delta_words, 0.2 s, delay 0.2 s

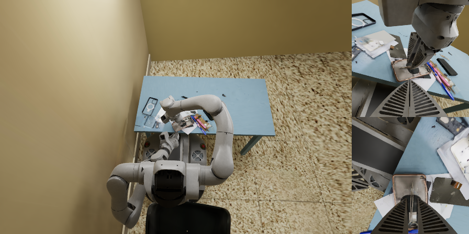R 24 1318 669, 24 97 11, -44 0 90, 19. L -1 1288 569, 31 57 76, 89 -45 -2, 0. Camera 1354, 0 88 48, 100 1 0

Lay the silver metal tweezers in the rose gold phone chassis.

R right 40 up 50 near 1 tipnear 6 cw 3 tipleft 13 open 1 L right 0
